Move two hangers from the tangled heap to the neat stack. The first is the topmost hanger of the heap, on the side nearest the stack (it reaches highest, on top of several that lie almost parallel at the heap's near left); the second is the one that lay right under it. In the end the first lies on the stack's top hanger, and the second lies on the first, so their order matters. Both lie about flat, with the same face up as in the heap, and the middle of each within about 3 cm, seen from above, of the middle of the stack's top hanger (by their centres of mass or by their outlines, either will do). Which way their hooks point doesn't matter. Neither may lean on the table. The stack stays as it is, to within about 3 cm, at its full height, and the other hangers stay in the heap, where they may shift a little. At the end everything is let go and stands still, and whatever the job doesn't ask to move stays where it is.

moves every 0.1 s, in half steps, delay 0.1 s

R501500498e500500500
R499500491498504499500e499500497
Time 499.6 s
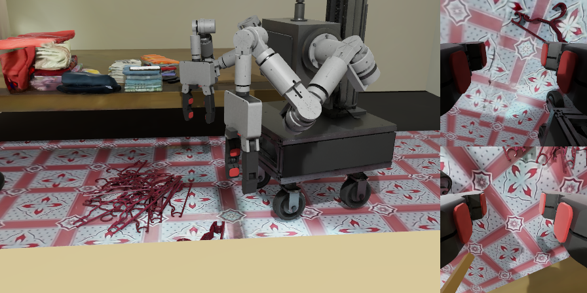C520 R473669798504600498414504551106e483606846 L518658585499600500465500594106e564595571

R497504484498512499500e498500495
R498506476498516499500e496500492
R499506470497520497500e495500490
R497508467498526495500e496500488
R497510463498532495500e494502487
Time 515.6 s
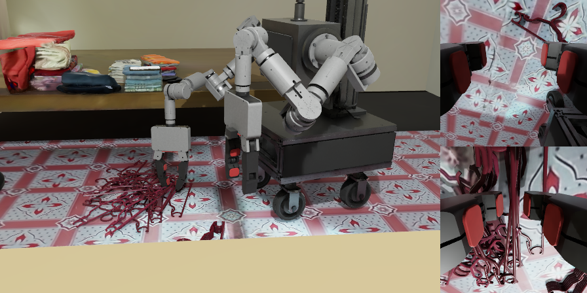C520 R444734738502599486597495478031e486618805 L518658585499600500465500594106e564595571

R500500500500500500489
R500500500500500500489
R500500500500500500495
hold
hold
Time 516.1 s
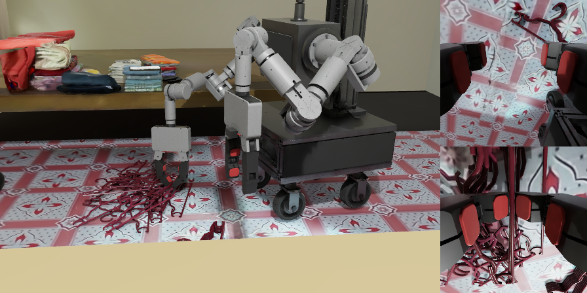C520 R444734738502599487597495478002e487619805 L518658585499600500465500594106e564595571

hold
hold
hold
hold
R500486500500500500505
R500474500
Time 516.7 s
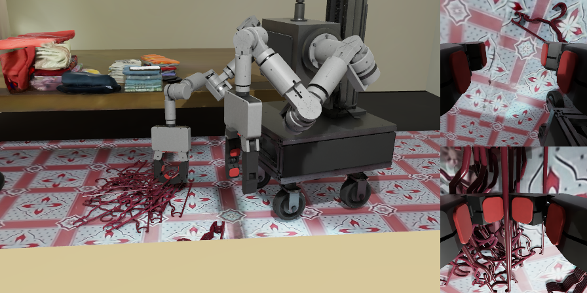C520 R444733738502599487597495478001e486618805 L518658585499600500465500594106e564595571

R499460502
R498450499
R504446500
R510444497
R520442497
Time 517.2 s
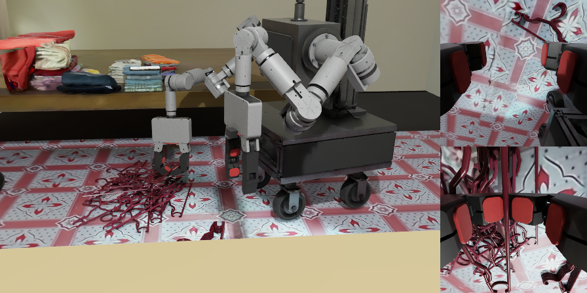C520 R446720737502599487598495478001e484616807 L518658585499600500465500594106e564595571

R529442496
R518468498
R503494499
hold
hold
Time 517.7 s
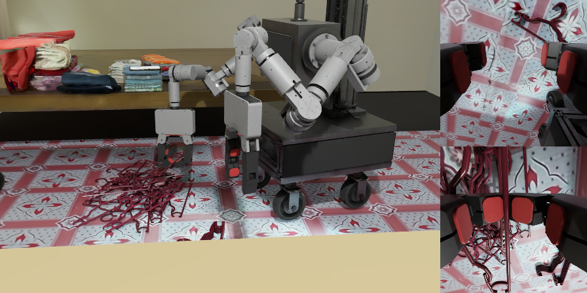C520 R450713736502599486598495478001e483615808 L518658585499600500465500594106e564596572

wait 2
L493506506500498500500e497502503
L478520524500492500500e491510514
L460540545501482503500e481520529
L441558567501476503500e474530541
L425572585500472504500e466534556
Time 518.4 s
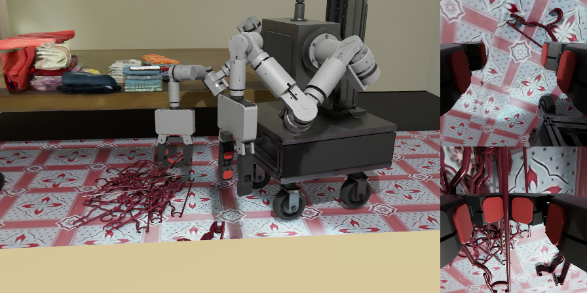C520 R450713736502599486598495478001e483615808 L510666594498600500454499589106e561599578

L415582603501468509500e467540566
L409586618500468511500e467540577
L404582631501468515500e468538586
L404574641501470520500e473536590
L407560651503474520500e476532593
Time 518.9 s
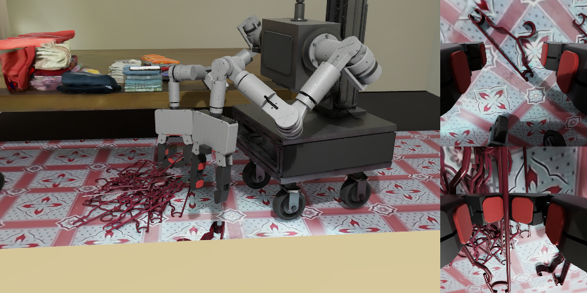C520 R450713736502599486598495478001e483615808 L485688626487599499430491571106e553609597

L412544655504478523500e480524593
L418526651508482524500e489522586
L430512642510486525500e493518576
L445502625509488521500e496510562
L460494594507492515500e497504548
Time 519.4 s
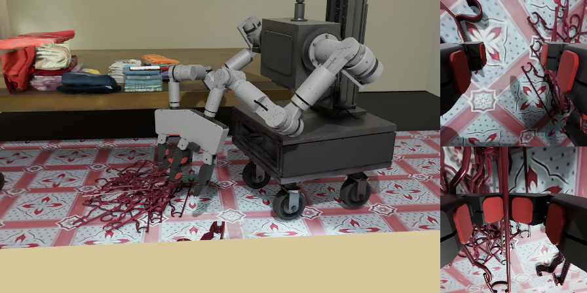C520 R450713736502599486598495478001e483615808 L465695665466594502424471558106e549614617

L476494557505498510500e500504528
L490498520e501502509
hold
hold
hold
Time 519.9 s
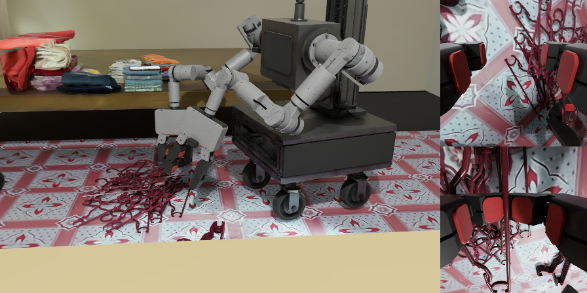C520 R450713736502599486598495478001e483615806 L462694672462592504424467556106e549615622

hold
R507502488e500498496
R523508451497506497500e499494474
R541512407495512496500e501486447
R557516376495516496500e503478424
R564516364497520497500e508472411
R562512363496524499500e514466405
